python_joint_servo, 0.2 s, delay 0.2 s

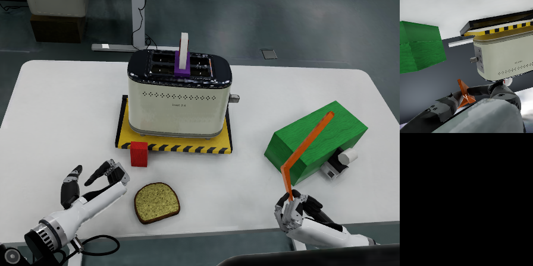R joints 28 -46 0 115 120 18 -32, 295 -85 120, 97 18 -17, -14 97 21, 2, tips 15 137 180, 21 163 202, 3 129 154, -17 138 147, -37 148 142. L joints 9 62 -59 -105 -119 10 29, 376 295 123, 97 13 -18, 14 -99 2, 51, tips -29 95 198, -32 179 206, -4 124 152, 14 136 145, 32 148 139. Camera -3 196 690, 62 -16 -77, -11 -99 12
right.servo_j([0.482, -0.808, -0.003, 2.011, 2.100, 0.317, -0.556])
right.gripper.move(0.002)
right.move_thumb(0.015, 0.137, 0.180)
right.move_index(0.021, 0.163, 0.202)
right.move_middle(0.003, 0.129, 0.154)
right.move_ring(-0.017, 0.138, 0.147)
right.move_little(-0.037, 0.148, 0.142)
left.servo_j([0.161, 1.087, -1.031, -1.831, -2.069, 0.177, 0.506])
left.gripper.move(0.051)
left.move_thumb(-0.029, 0.095, 0.198)
left.move_index(-0.032, 0.179, 0.206)
left.move_middle(-0.004, 0.124, 0.152)
left.move_ring(0.014, 0.136, 0.145)
left.move_little(0.032, 0.148, 0.139)

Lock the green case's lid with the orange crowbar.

right.servo_j([0.214, -0.763, 0.098, 2.092, 2.471, 0.286, -0.510])
right.gripper.move(0.000)
left.gripper.move(0.056)
left.move_thumb(-0.029, 0.096, 0.198)
left.move_index(-0.032, 0.178, 0.206)
